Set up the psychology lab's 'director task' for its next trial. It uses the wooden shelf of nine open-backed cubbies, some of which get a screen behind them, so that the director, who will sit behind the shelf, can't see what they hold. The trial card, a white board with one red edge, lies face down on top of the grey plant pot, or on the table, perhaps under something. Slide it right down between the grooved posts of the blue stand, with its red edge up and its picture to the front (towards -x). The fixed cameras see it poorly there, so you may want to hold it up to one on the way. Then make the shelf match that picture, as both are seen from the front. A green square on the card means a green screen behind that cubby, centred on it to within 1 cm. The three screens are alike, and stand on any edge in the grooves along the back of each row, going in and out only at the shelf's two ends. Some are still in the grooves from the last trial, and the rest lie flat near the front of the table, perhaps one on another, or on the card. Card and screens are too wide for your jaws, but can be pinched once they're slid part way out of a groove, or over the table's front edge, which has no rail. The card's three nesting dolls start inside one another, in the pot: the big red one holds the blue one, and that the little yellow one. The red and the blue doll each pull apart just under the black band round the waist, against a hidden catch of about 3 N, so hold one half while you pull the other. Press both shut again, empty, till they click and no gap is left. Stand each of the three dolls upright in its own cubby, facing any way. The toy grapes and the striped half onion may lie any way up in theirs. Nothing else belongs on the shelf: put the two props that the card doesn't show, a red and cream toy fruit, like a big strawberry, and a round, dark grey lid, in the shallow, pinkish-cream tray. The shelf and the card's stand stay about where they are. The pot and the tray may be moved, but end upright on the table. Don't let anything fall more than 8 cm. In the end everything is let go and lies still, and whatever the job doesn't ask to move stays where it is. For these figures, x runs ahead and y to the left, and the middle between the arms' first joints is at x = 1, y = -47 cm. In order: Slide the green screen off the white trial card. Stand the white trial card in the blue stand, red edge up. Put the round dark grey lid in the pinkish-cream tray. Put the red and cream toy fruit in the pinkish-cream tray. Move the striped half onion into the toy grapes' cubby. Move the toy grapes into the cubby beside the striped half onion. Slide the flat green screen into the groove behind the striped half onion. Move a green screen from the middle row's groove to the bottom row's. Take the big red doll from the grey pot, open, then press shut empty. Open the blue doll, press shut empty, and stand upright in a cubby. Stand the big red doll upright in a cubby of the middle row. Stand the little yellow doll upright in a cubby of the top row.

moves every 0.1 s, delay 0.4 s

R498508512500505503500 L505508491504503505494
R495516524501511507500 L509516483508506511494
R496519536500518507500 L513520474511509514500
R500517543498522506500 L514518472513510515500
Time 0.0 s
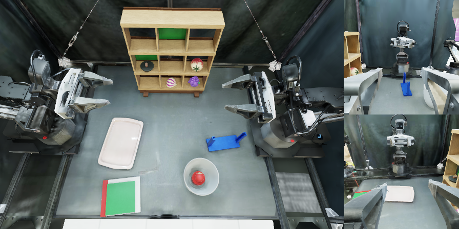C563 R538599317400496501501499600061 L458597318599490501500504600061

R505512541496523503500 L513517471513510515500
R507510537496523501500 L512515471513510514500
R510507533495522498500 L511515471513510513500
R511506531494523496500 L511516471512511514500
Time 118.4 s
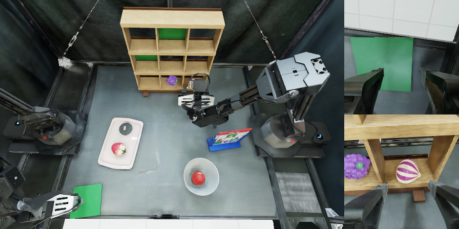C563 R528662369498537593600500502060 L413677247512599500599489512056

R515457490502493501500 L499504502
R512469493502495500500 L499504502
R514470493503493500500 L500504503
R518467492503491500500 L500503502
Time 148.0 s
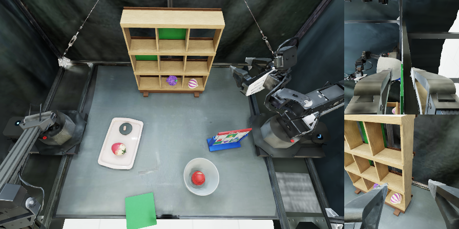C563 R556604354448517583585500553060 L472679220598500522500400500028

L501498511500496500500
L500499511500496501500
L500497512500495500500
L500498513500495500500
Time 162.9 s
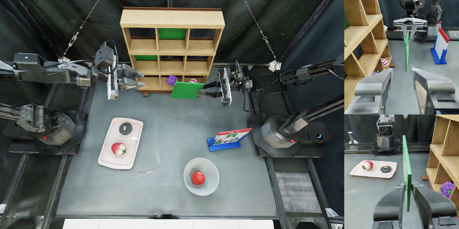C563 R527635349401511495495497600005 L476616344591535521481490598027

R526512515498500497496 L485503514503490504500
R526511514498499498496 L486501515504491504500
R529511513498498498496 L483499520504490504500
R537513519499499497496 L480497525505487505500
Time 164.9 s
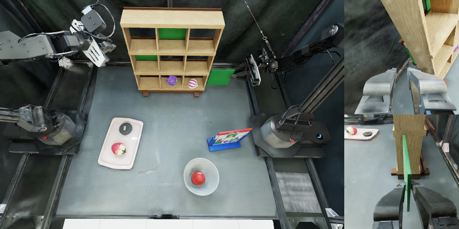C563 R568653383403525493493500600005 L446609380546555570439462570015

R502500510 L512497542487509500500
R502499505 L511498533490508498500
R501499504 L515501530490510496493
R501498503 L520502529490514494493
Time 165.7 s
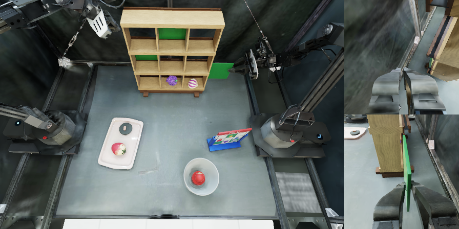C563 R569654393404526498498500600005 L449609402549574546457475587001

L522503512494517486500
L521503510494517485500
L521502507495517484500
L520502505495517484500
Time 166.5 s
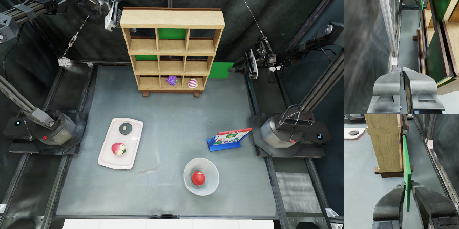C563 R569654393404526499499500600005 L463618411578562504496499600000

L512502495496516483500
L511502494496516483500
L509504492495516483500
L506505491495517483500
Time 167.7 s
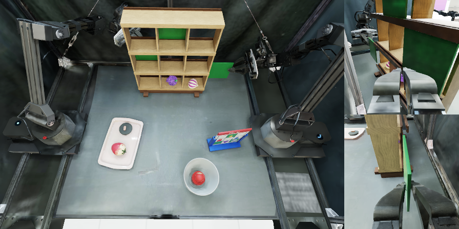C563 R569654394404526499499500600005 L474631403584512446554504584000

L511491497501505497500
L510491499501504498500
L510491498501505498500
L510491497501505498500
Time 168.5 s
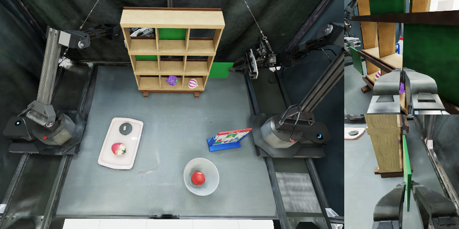C563 R569654394404526499499500600005 L484634398570501429571502570000

L504491498501502498500
L502490499
L500491500
L500490501
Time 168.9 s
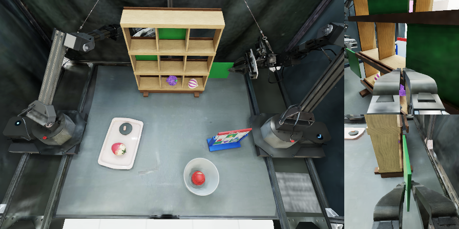C563 R569654394404526499499500600005 L487634397567501426574501567000

L500491500
L500491500
L500491500
L500493500
L500493499
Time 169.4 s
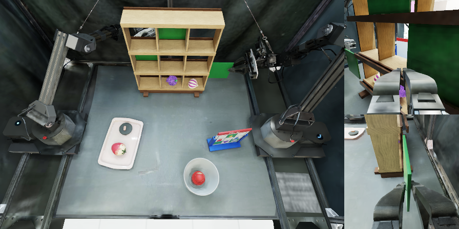C563 R569654394404526499499500600005 L487634397566500425575502566000

L500495499
L500496499
L500496499
L500496499
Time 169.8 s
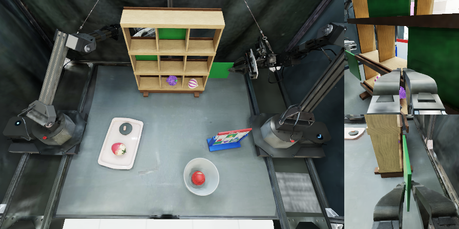C563 R569654394404526499499500600005 L487633397566500425575501566000

L500498499
hold
hold
hold
R500499500
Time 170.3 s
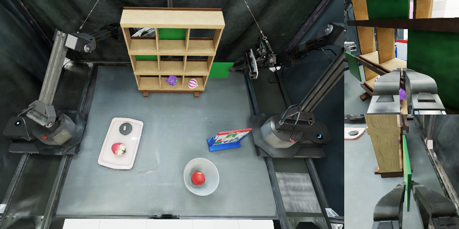C563 R569654394404526499499500600005 L487632397566500425575500566000

R499497500499499501496
R496498500
R494498501
R491499501
R488500500
R488500500
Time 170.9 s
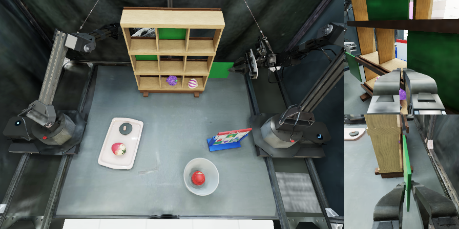C563 R569654393403526499499501600005 L487632397566500425575500566000

R489500500
R492501499
R492500499
R491500500
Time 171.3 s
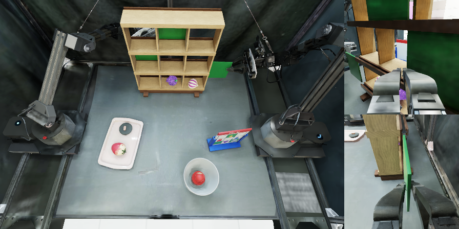C563 R567653394403526499499501600005 L487632397566500425575500566000

R492500499
R494500498
R496500498
R496499498
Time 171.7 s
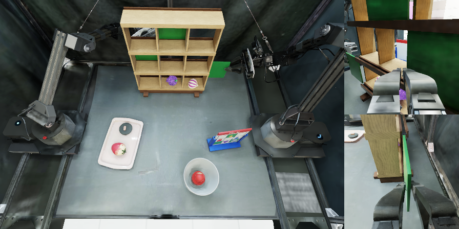C563 R564653394403526499499501600005 L487632397566500425575500566000

R496499498
R497499499
R497500498
R498499499
R498500498
R499500498
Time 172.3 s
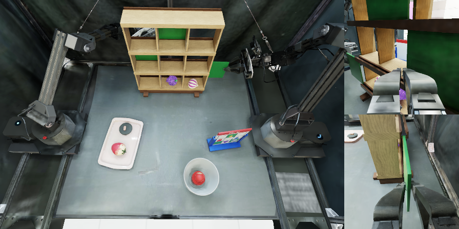C563 R563653394403526499499501600005 L487632397566500425575500566000

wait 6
R494500500501500500508
R490500500
R485500500
R484501501
R482503501
R481503501
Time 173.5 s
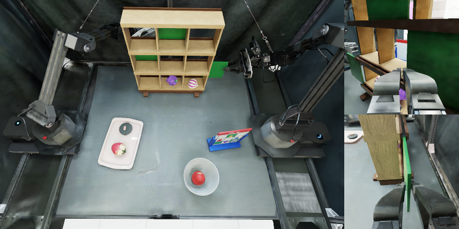C563 R562653394403525499499501600005 L487632397566500425575500566000

R480502501
R482503500
R487503500
R488503501
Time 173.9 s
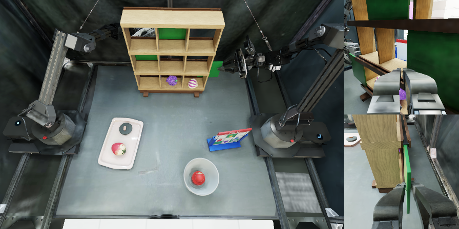C563 R555653394403525499498500600005 L487632397566500425575500566000

R489502500
R489502501
R490502500
R491502501
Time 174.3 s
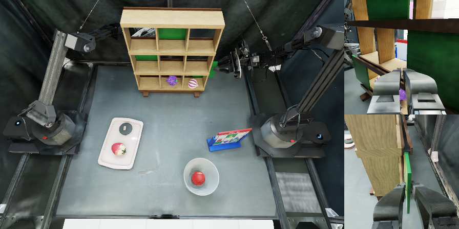C563 R550653394403525499499500600005 L487632397566500425575500566000

R490503501
R489502501
R490502501
R493502500
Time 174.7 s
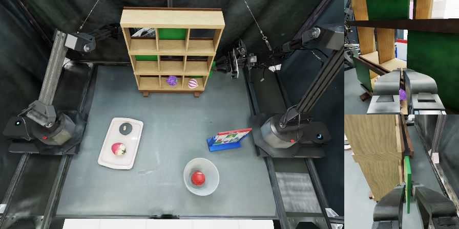C563 R547653394403525500500500600005 L487632397566500425575500566000

R495502500
R496503500499499500516
R496503500499499500516
R498503501500499499510
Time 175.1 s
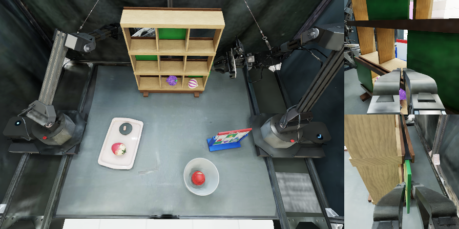C563 R545653394403526500500500600005 L487632397566500425575500566000

R502504506
R503503506
R502504504
R502502502
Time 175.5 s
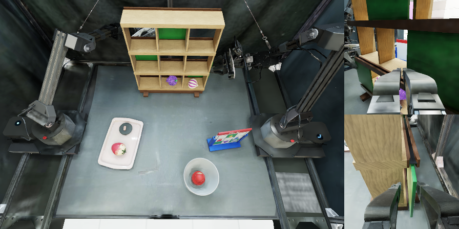C563 R543652392403525498498500600019 L487632397566500425575500566000

R502501502
hold
hold
R502500501
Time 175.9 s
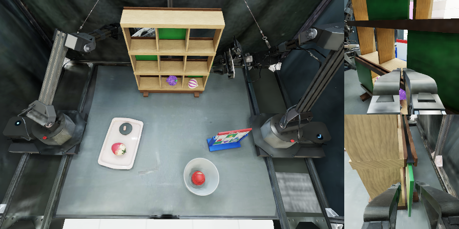C563 R543653393403526498498500600020 L487632397566500425575500566000

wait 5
R508500499
R516500500
R522501499
R523502499500500502500
R516512497500498504480
R510523496500496506480
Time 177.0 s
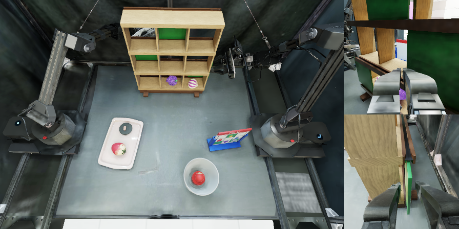C563 R544653394404526498498500600020 L487632397566500425575500566000

R504519495499496504492
R501508498500498502500
hold
R495500500
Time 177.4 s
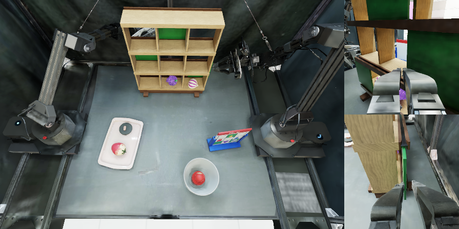C563 R551656394403524498498500600005 L487632397566500425575500566000

R491500500
R487500499
R484500498
R483500498
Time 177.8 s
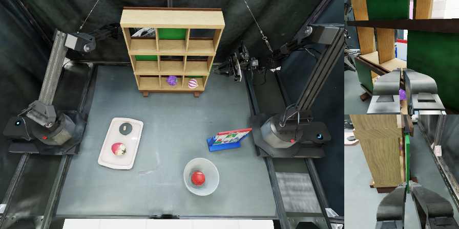C563 R552659393402521496496501600000 L487632397566500425575500566000

R484501498
R485500499
R485500498
R487501498
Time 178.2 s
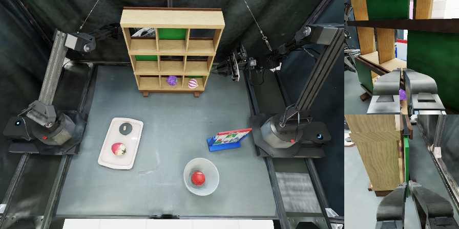C563 R549659394402521497497501600000 L487632397566500425575500566000

R488500498
R488500499
R488500498
R491500498
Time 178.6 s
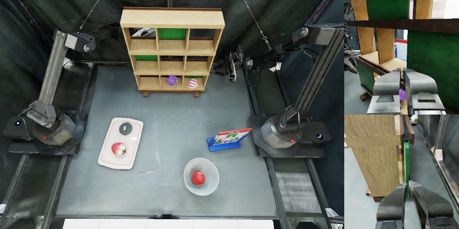C563 R546659394402521497497500600000 L487632397566500425575500566000

R493500498
R495500498
R495500498
R496500498
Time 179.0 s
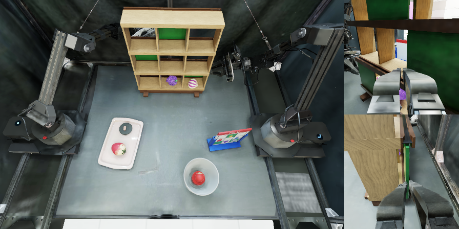C563 R543659394402521497497500600000 L487632397566500425575500566000

R495500498
R496501498
R498501499
hold
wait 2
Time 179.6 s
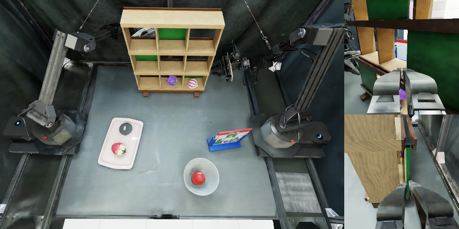C563 R542659394402521496496500600000 L487632397566500425575500566000

L504500499
L508500497
L511500495
L513500494
L512500494
L511501494
L508500494
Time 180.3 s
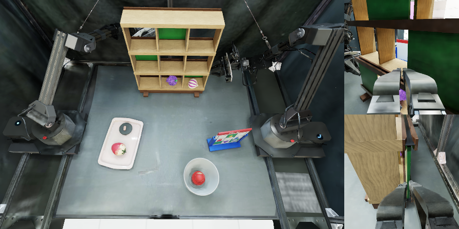C563 R542659393402521496496500600000 L488632397566500425575500566000

L508499493
L506499495
L503499497
L497498499
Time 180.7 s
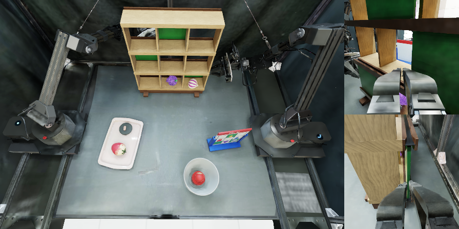C563 R542659393402521496496500600000 L492632394566500425575500566000

L492499500
L488498500
L485498501
L489499501
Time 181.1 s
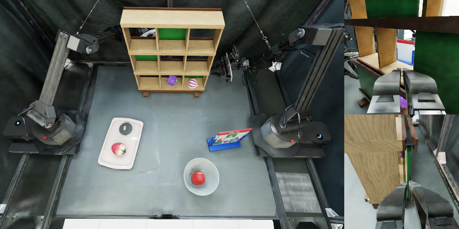C563 R542659393402521496496500600000 L494632393566500425575501566000

L490499500
L490501500
L490500500
L490500499
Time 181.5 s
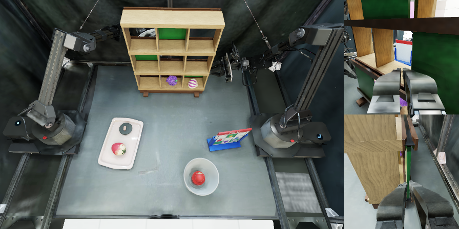C563 R542659393402521496496500600000 L490632393566500425575500566000

L490500499
L490500499
L493500498
L495499499
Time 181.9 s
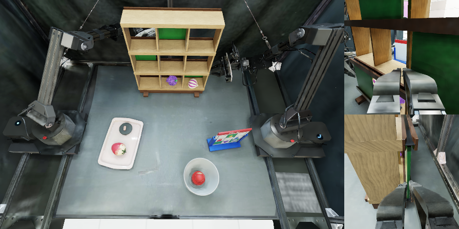C563 R542659393402521496496500600000 L488632393566500425575500566000

L497500499
L498500499
L499500498
L499500498
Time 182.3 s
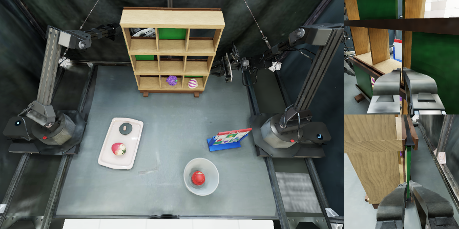C563 R542659393402521496496500600000 L485632393566500425575500566000

L499499498
hold
hold
hold
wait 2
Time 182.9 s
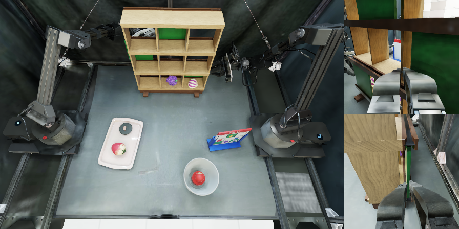C563 R542659393402521496496500600000 L485632393566500425575500566000

R511499500 L500500505
R522500500 L501501511
R530501497499504498500 L502501516
R534501495499509496500 L503505521
R526501487498513492514 L502507516
R520502482498517489509 L501507512
R514504475497518488506 L488506514499493501500
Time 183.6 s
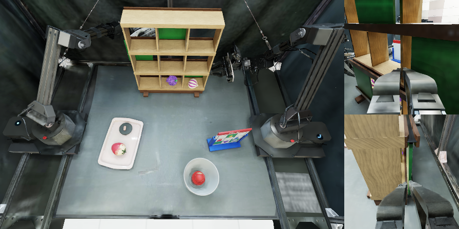C563 R545660393402522495495500600000 L484630394565501424576499565000

R512506470496519487500 L475505517499489501500
R506506463495517488505 L472498521501484501500
R503506459494515489505 L475490523503483500500
R502506463495511491500 L482488519503485500500
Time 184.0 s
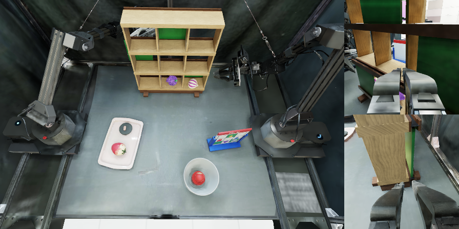C563 R553661389405531510511502599009 L485631396565501424576499565000

R497505463495509491509 L490485516504486501514
R491504463494507492509 L496480515506486501511
R487503459494506492505 L499476516507486501508
R492504472495504494500 L499484514505489501500
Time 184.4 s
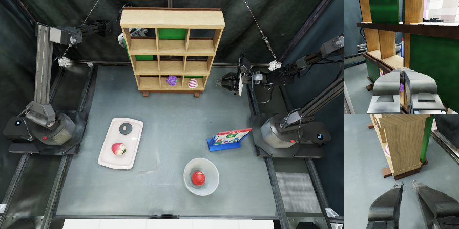C563 R555662377414544526530503595013 L477630401575502434566498575000

R486501478496502494508 L491486513504489501500
R479497482497501494508 L485484513504487501500
R469493477498498494505 L480480515505484502500
R476494485498498496500 L484486513503488502500
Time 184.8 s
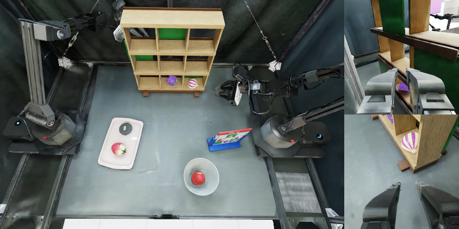C563 R552662364421553529537504593021 L475622404583507445555493583012

R476492488499498496510 L478490509502488502505
R471489489499499496510 L470491506502487502505
R464486483500496495506 L462489506502484502500
R473490487499497497500 L470493508501488502500
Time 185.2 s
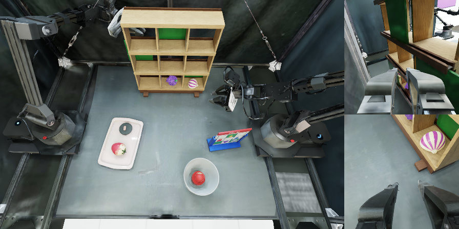C563 R545661355424560527536504593028 L471615406589511457544489589012

R474489487500498497500 L471503503499488502509
R472489485500498495500 L470511497498487503509
R466487478500496494500 L463513494497484503505
R475490484500497496500 L472511499497487502500
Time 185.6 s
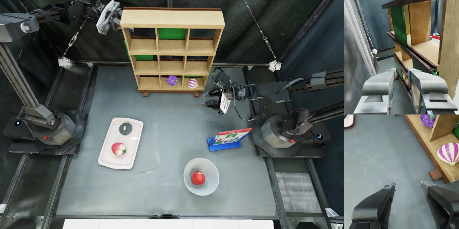C563 R535658350427564523533503594037 L462610406594515469533486593016

R478490483501497495509 L482520495495488502500
R475489480501498494509 L489530489493488501500
R471486473502497493505 L491535485492486501500
R478490480502497495500 L492527492493489501500
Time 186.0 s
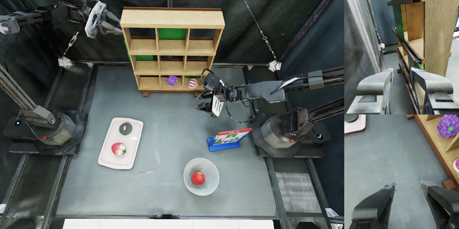C563 R527654343430568521529501596037 L452611403597517482521487597024

R481490479502497495500 L496525494493491500500
R481487475501497494500 L499527494493492500500
R479486468502496492500 L501530492493492500500
R484489475501497495500 L502523495494494501500
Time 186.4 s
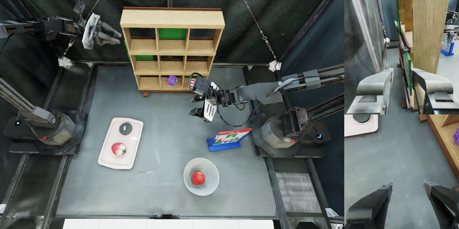C563 R519651336434572519526498597045 L448618396598518492509492599024

R488491474501497494500 L501516500495496501500
R490490470501497493500 L500511504496497501500
R490490462501495492500 L499510505497498500500
R491491471501496495500 L499508505497498500500
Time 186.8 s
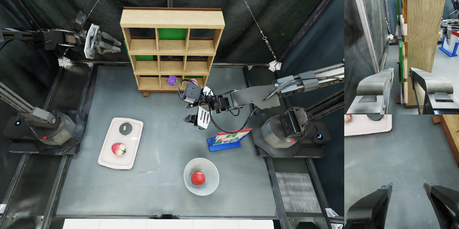C563 R514647326439577518522495597045 L448624392598518500501496600024

R495492472501496494500 L499509505497498500500
R498492469501496493500 L500509504497499501500
R500492460500495492500 L500507503
R499493470500496494500 L500504502
